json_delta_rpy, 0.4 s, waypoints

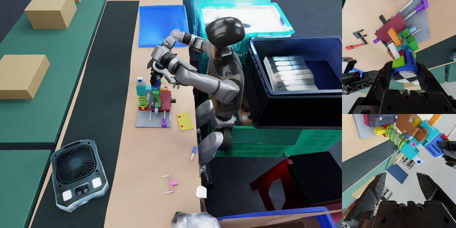R 319 -178 181, 60 75 -28, -37 57 73, 65. L 290 -36 205, 23 -14 -96, 58 81 2, 46. Camera 260 737 948, -3 -61 -79, -100 5 0

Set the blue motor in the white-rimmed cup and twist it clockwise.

{"right": {"position": {"x": 0.2, "y": -0.2, "z": -0.3}, "grip": 0.81}, "left": {"position": {"x": -0.2, "y": -1.0, "z": 2.0}, "rotation": {"roll": -0.2, "pitch": 0.1, "yaw": -0.3}, "grip": 0.00}}
